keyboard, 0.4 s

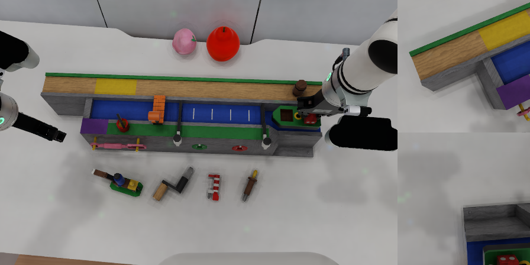R 228 629 299, 0 98 19, -100 -1 6, 21. L -284 602 248, 8 98 19, 91 0 -41, 41. Camera 771, 0 93 38, 100 0 0

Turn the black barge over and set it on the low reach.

R> a1 f14 w4 q1 x13 L> d1 x1
